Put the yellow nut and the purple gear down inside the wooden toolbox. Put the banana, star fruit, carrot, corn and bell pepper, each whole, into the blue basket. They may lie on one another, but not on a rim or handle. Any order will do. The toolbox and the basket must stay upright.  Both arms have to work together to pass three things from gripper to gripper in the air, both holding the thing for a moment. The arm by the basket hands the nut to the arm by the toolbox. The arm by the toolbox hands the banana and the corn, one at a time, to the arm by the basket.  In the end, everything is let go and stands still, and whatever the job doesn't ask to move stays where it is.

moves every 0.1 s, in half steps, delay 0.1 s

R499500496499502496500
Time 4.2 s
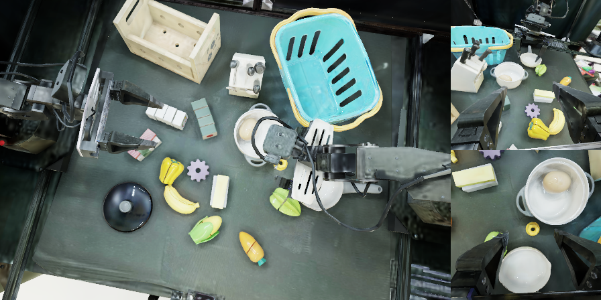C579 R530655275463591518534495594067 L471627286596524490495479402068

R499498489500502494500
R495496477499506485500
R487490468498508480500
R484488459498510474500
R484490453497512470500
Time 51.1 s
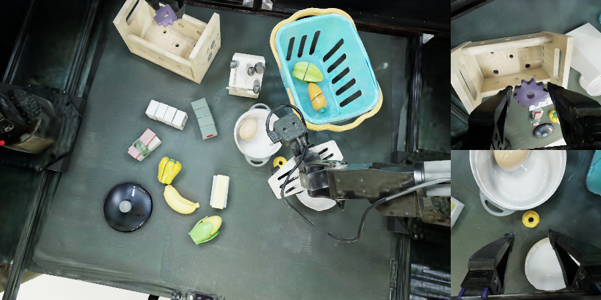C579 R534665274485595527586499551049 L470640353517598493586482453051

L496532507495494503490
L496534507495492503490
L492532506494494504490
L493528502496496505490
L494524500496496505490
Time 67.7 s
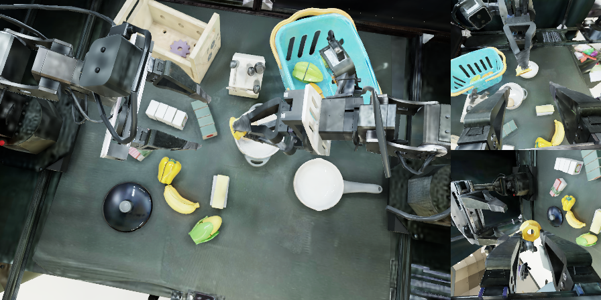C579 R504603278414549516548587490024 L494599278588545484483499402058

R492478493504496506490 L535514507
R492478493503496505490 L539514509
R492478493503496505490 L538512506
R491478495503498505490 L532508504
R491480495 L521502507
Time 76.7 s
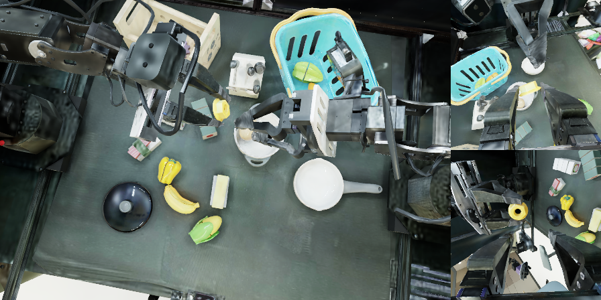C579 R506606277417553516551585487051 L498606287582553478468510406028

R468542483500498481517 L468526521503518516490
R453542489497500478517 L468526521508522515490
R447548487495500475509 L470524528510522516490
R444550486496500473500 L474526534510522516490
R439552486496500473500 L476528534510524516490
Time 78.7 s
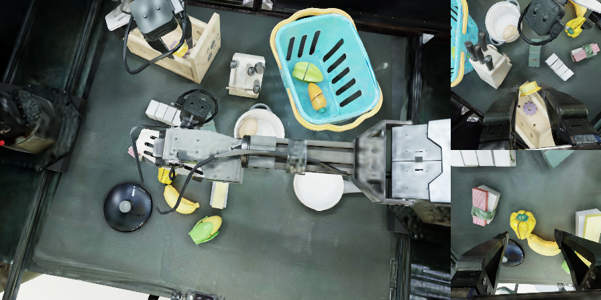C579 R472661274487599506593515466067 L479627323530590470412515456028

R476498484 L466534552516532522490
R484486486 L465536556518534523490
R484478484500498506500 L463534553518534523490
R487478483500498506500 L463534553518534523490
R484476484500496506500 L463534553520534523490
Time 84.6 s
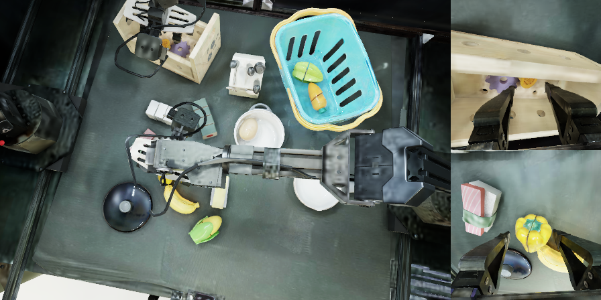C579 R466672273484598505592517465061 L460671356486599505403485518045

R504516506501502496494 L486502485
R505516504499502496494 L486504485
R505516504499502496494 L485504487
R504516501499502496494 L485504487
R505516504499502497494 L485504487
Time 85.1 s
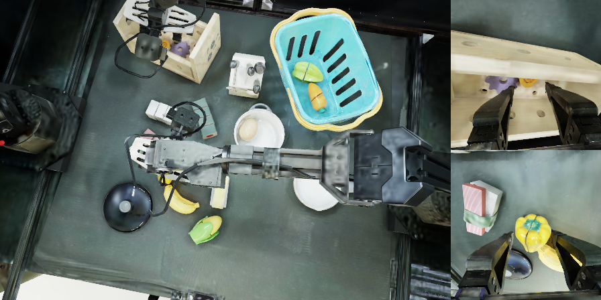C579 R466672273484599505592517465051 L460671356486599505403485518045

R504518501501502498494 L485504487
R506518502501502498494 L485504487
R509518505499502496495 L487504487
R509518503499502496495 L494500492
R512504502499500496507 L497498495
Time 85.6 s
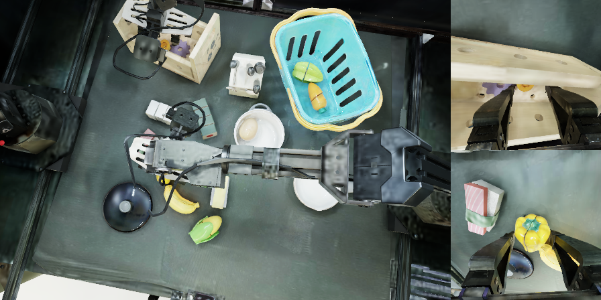C579 R465672273483598505592518465048 L459671355484599504403484518045

R515488501 L499498496
R528466505500498494500 L499486496
R539440509500492494500 L499474497
R534436511501494498500 L501472498
R554432526501490498500 L504440499
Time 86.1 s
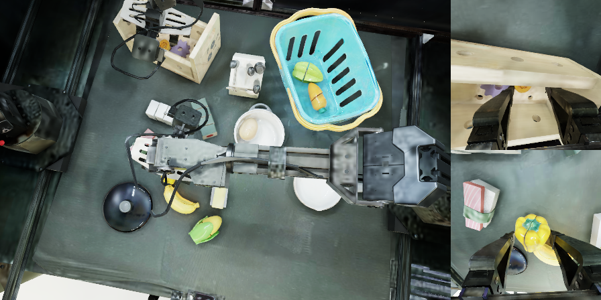C579 R469665272485599505594515469048 L457670354482598502403482518045

R579430541500486494500 L509410503504498495500
R586436552499486496500 L509398497506492496500
R586452553499490496500 L510400489506486494500
R583466548499490496500 L510406482506484494500
R557482531499494496500 L511434487504490495500
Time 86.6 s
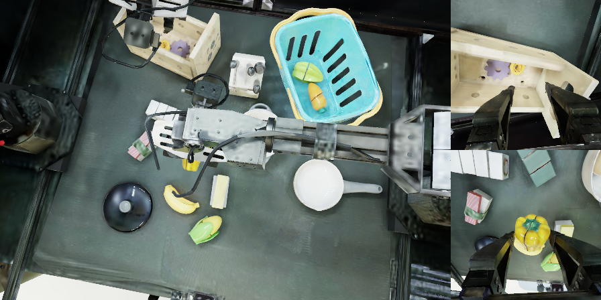C579 R485653280488599503597513481048 L457652353483599503402483509045

R555482533499494496500 L513450468504492495515
R565482534499492496500 L515458448506488496515
R577476542499490496500 L517452428506486496508
R556486533499496496500 L512468445503492497500
R556486533499496496500 L508490444503492497500
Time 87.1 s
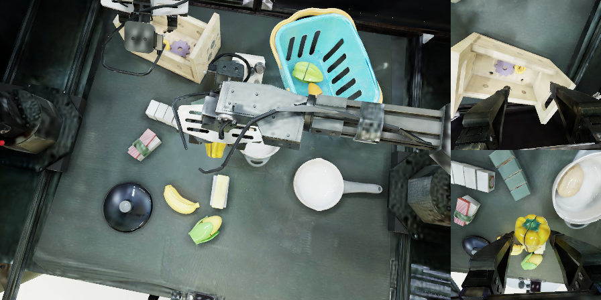C579 R497648286489599502599511489048 L460643343485599505401485499059

R567488533500490494500 L507504435503488497500
R580482539500488494500 L512508418503486497500
R559490532499496496500 L510506438503494497500
R559490532499496496500 L507510439503492497500
R568490531498492493500 L507512435503488497500
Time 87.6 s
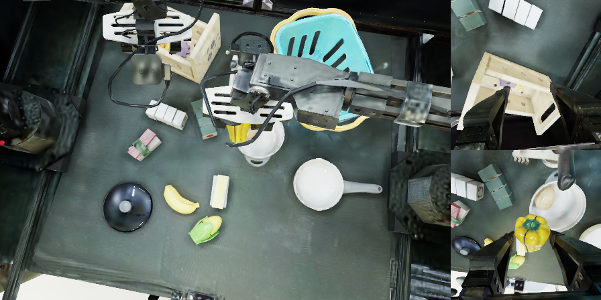C579 R508644291491600502600509497048 L461645330486599506402487488059

R578482538498490493500 L512514420503486497500
R561492533497496495500 L511510441503494497500
R560492530497496495500 L509510440503492497500
R568492531498492493500 L509512434503486497500
R579486535498490493500 L510516417503486497500
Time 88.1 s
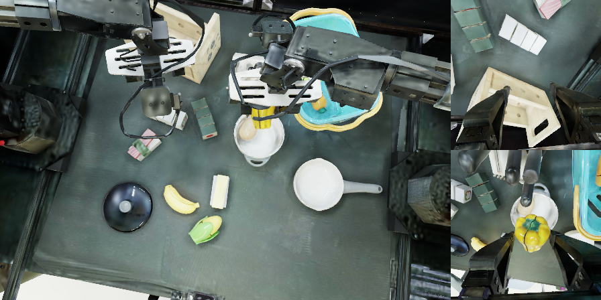C579 R520639298492600501600507506048 L463648317487599507404489476059

R560494530498494493500 L507512439501494496500
R560496528498494493500 L509514442503492497500
R568494529498492493500 L507518435503486499500
R579488535498490493500 L510522419503486499500
R560496528498496493500 L507518439502494501500
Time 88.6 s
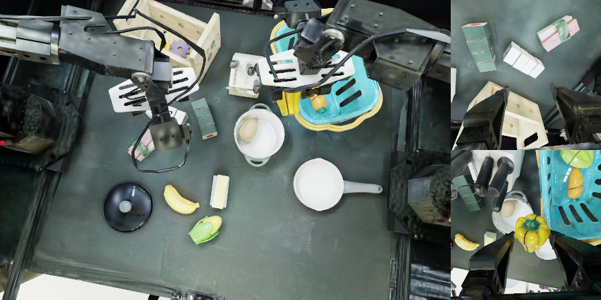C579 R533634304494600501599505516048 L465651302488599508406492466059

R560498528496496492500 L507518441503492499500
R567498528496492492500 L509518434503488497500
R580494537496492492500 L512520418503486497500
R560500528498496493500 L510512438503494499500
R554510522498496493500 L512512439503492497500
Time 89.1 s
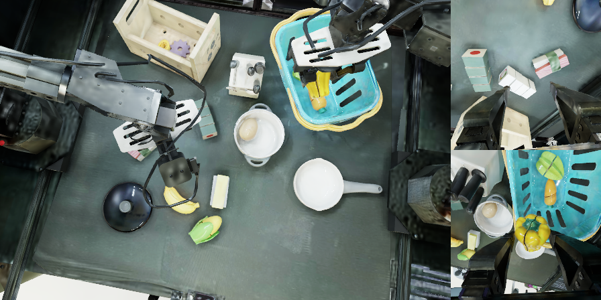C579 R545630311496600501597503522048 L465655288487599509410493458059

R556518521496494492500 L516512434504488495500
R563520525496492492500 L519516418504486495500
R549520523496498494500 L514510437501494496500
R532526513496500494500 L514510437501492496500
R522534505496500494500 L518514432502486494500
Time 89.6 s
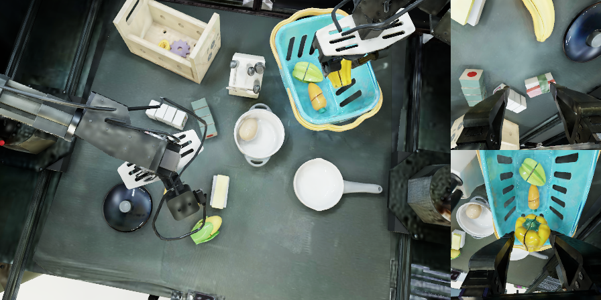C579 R554631315498600501596501528048 L467658276488599511415495448059

R518536504496498494500 L517516422504486495500
R516532503 L513510435501494496500
R514526502496502494500 L512510445501494496500
R510522501495502496500 L511512453501492496500
R510522501497502497500 L511512453501492496500
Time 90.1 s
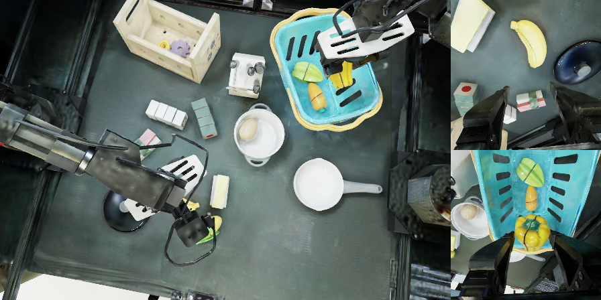C579 R555633315499600502595501531048 L469661263488598512420498440059

R510522501495504496500 L510510457501496496500
R510518501495504496500 L512506464499496496500
R510518501496504494500 L509504472
R510518501496504494500 L509504478
R510518501495504496500 L509506480
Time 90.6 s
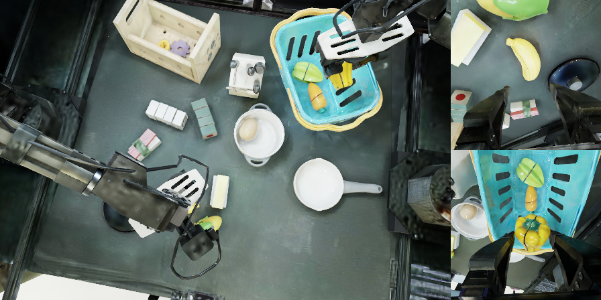C579 R555633316499600502595501531048 L469664258488598513422499437059

R508518501495502496500 L507508479499500497500
R510518501495504496500 L509510480
R508518501495504496500 L508508482
R508518501495504496500 L507502485
R508518501495504496500 L508496488
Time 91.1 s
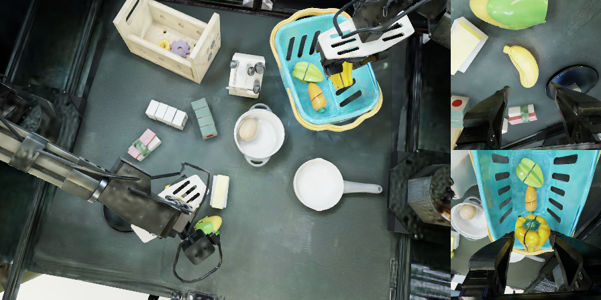C579 R555633316499600502595501531048 L469666256487598513423498437059

R508518501495504496500 L506496489
R508518501495504496500 L507496492
R507516498 L507496492
R504514499 L507496492
R504510499 L507496492
R502508501 L507496492
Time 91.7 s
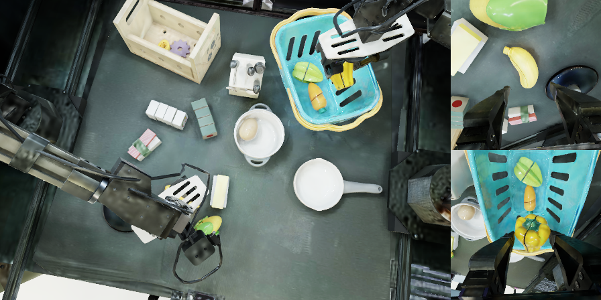C579 R556634316500600501596500530048 L470666255488598513423499437059

R502508501 L504496493
R501508498 L504496493
R502508501 L504498493
R502508501 L504498495
R501508498 L504498495
R501508498 L504498493
R502508501 L504498495
R501508498 L504496495
R501508498 L504496493
R501508498 L504496493
R501508498 L504496495
R502508501 L504496495
R503506499 L504496495
L501498496
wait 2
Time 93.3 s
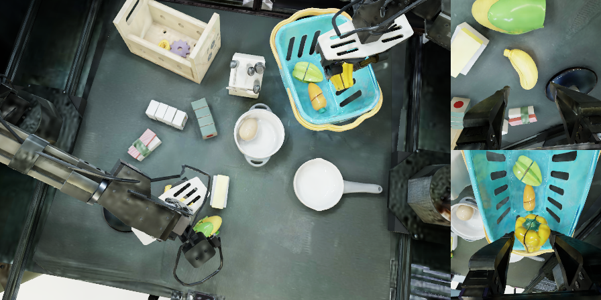C579 R556635316500600500596500529048 L470666254489599512422499437059

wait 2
R500512500
R500524500
R497550501 L500508500501496498500
R498570499500502500500 L497522501
R500552500 L497520503
R498554499 L491534508501498503500
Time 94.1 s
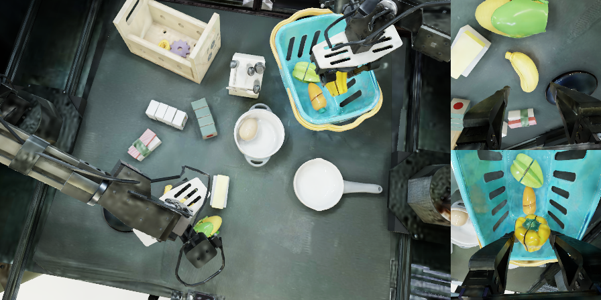C579 R556645316501600499596499528048 L471668254490599512424500436059

R498566499 L491546510
R496560499 L488544511
R498548499 L491540510
R496538499 L491536510
R498530499 L491532510
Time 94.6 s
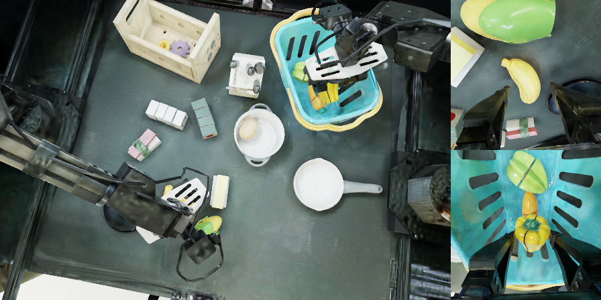C579 R556656316501600499596499528048 L470675254490599511424500435059

R496520499 L492524510
R496510499502498501518 L492516510503498503495
R496504499502498501518 L492510510503498503495
R499502497500498500511 L495506509501498503494
R497502497 L495506509501500503494
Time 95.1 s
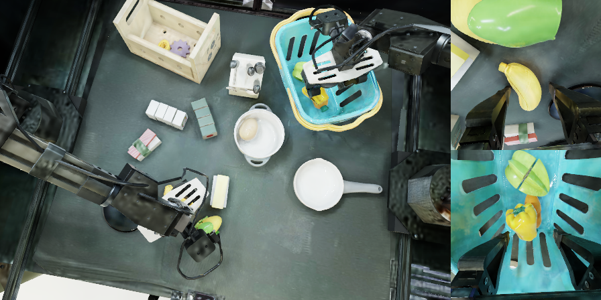C579 R556659316500600500596500528065 L470677255490599512424500435054

R497502497 L495506509501500503494
L495506509501500503494
R497500497 L495506509501500503494
R497500497 L495506509501500503494
L495506509501500503494
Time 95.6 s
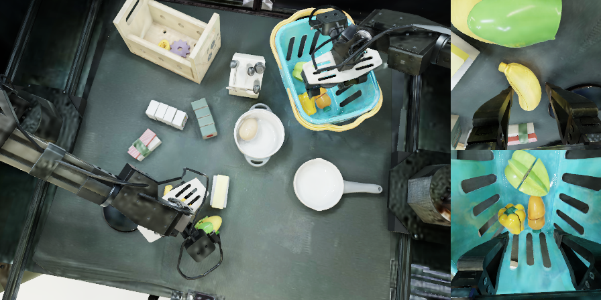C579 R556659316501600500596500528066 L470677254490599511424500435043

L495506509501498503494
L495506509501498503494
L495506509501500503494
L495508509501500503494
L495506509501500503494
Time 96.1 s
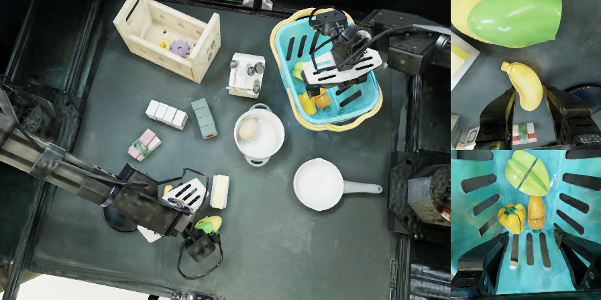C579 R556659316501600500596500528066 L470677254490599511424500435032

L494506511501500503494
L494506511501498503494
L495506509501500503494
L495506509501500503494
L494508511503500503507
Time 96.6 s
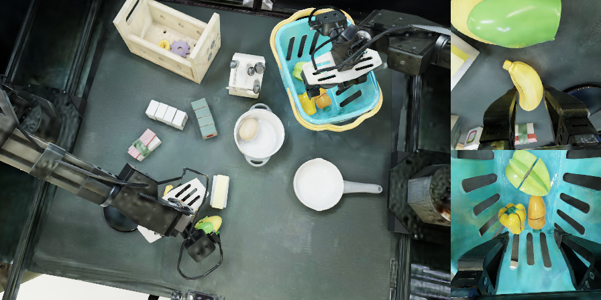C579 R556659316501600500596500528066 L470677254490599511424500435029

L494506511
R500484500 L497492509
R498470499 L497478508
R492438497505498504500 L501442504
R484408499510494509500 L509408499
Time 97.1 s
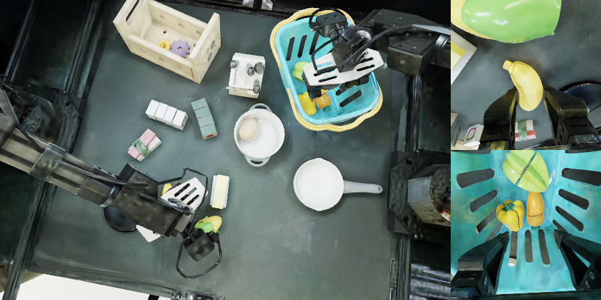C579 R557657314503600497596498529066 L469675255487598513424499435029

R475394494519484519500 L515394499492494487500
R470396490525476525500 L517398499487490477500
R463404484528472530500 L523408506481484468500
R464414475528472530500 L523420514480480466500
R461424466526472530500 L525428521478478463500
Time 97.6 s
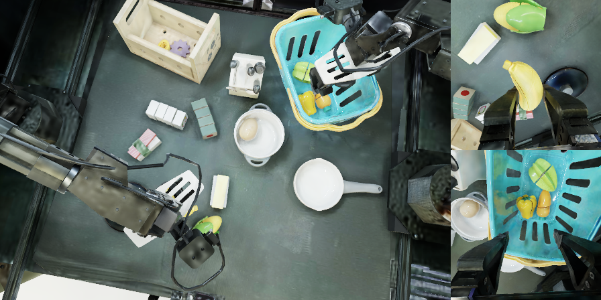C579 R551637311485598512589508545066 L473654254503600503430505429029

R456428460526470530500 L527430521478480463500
R453434457526470530500 L530434525478480463500
R449438456526470530500 L533436528478480463500
R450442454526470530500 L536440531478480463500
R450442454526470530500 L538442531478480463500
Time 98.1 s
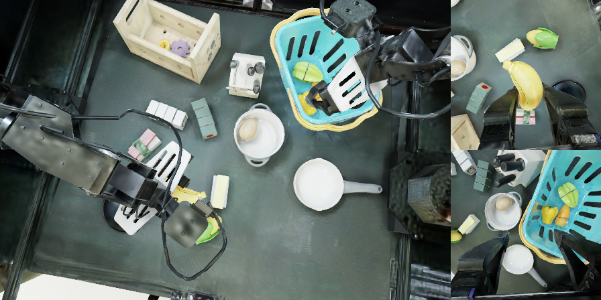C579 R541625301461589522573515567066 L480639258532594490443510418029

R449440456526470530500 L542446533478480463500
R447440455526470530500 L543446535478480463500
R447440455526470530500 L543448535478480463500
R448442453527470528500 L543446535478478463500
R450442454527470528500 L545448536478478463500
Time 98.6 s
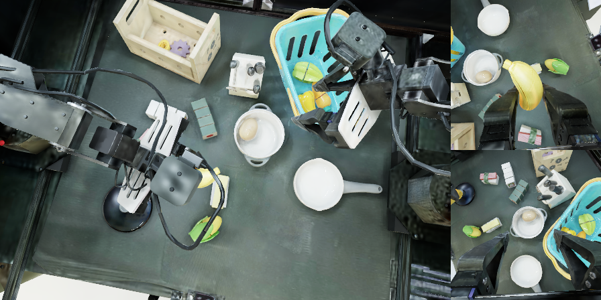C579 R530613290438575526552514584066 L489626264559579482460509409029

R450442454524470529500 L543448535480480464500
R450440454524470529500 L543450537480480464500
R449440451524470529500 L544448538478480463500
R452444455522472528500 L541452535480482466500
R455446458520474528500 L539456534483482469500
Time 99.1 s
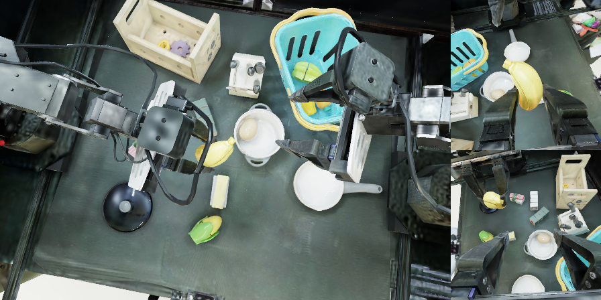C579 R519602280420556520527504596066 L498614271581556481475503403029

R466458470516482522500 L529468526489486477500
R476466477511488516500 L520478521493492483500
R487480489505494510500 L512492515497496491500
R492486497502498507500 L506500513
R496492501 L504504508
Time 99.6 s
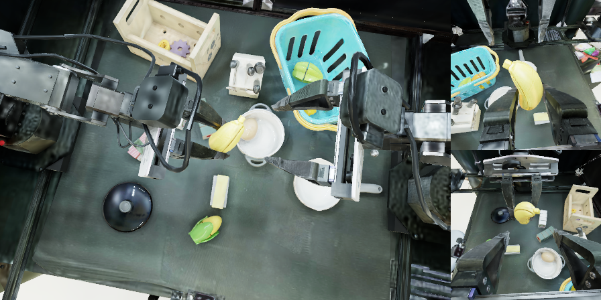C579 R514597275413547516518499598066 L502608274588545483482498402029

R497494501 L502506507
R497494501 L502504507
R499496502 L502504507
R497494501 L502506507
R497496501 L502504507
R497492501 L502506507
R497492501 L502506507
R497494501 L502506507
R497492501 L502504507
R497494501 L502506507
R497494501 L502504507
R497492501 L502504507
R497494501 L502506507
R497492501 L503506509
R497494501 L502506507
R497492501 L502506507
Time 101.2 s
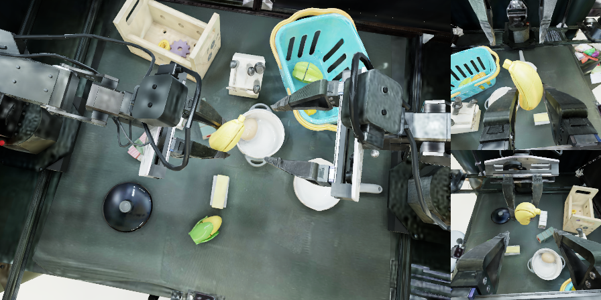C579 R514597275413546516518499598066 L502608274588545483482498402029

R497494501 L503506505
R497494501 L501504504
R497496501 L503502505
L503504505
L503506505
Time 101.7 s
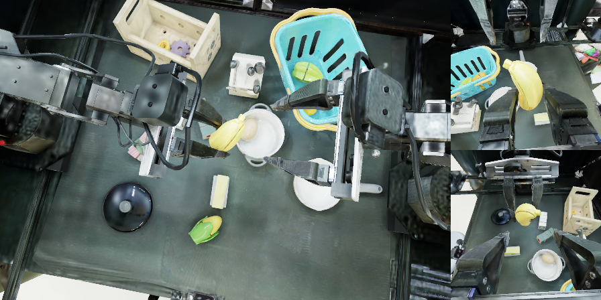C579 R514596275413546516518499598066 L502608274588545483482498402029

L501504504
R489496501 L501504504
R479496501 L501504504
R460498501 L501506504
R449498502 L503506505
R457498503 L503504505
R463502505 L503504505
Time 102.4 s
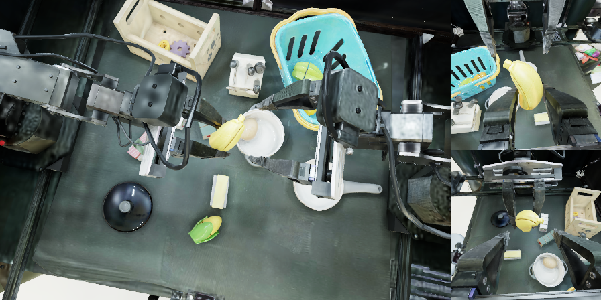C579 R508598275413546516518499598066 L502608274588545483482497402029

R467502504 L503504505
R470502503 L503504505
R473500504 L503506505
R480496502 L503506505
R482496503 L501504504
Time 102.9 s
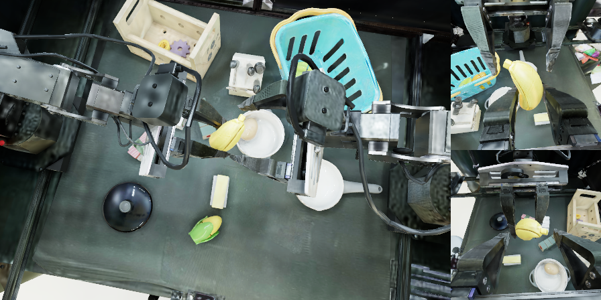C579 R503600276413546516518500598066 L502608274588545483482498402029

R482498503 L501504504
R482496503 L503504505
R485496501 L501504504
R485494501 L501504504
R489492501501500503460 L501504504
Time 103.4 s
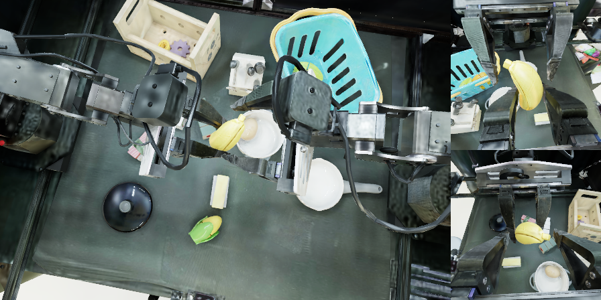C579 R500602277413546516518500598066 L502608274588545483482498402029

R494490500501500503460 L501504504
R494488500501498503460 L503504505
R495490503502500501463 L501506503
R495492503502500501466 L501504503
R496490505502500501468 L501504503
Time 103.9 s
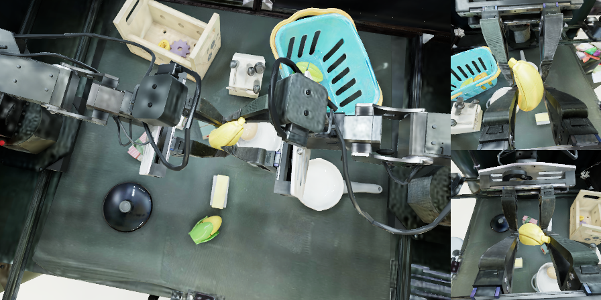C579 R499601276413546516518500598033 L502609274588545483482499402029

R498492506502500501469
R498490506504500501469 L502504501
R497490508 L502504501
R497492508 L502504501
R497490508 L500504500
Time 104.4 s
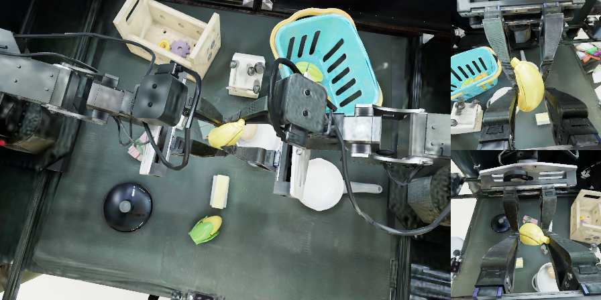C579 R499601275413546515518501598031 L502609275588545483482500402029

R497490508
R497490508
R497490508 L500504500
R497492508 L500504500
R497490508 L500504500
